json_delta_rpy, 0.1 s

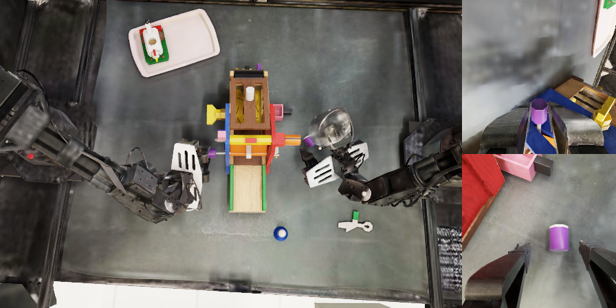R 18 -153 31, 62 37 -69, 49 -87 -2, 46. L -23 97 59, 68 -23 -70, 72 5 69, 19. Camera -225 26 863, 25 2 -97, 5 -100 0

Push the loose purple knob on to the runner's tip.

{"right": {"position": {"x": 0.9, "y": 0.6, "z": -1.4}, "rotation": {"roll": 0.0, "pitch": 0.2, "yaw": 0.0}}, "left": {"position": {"x": 0.0, "y": -1.4, "z": -0.3}, "grip": 0.00}}
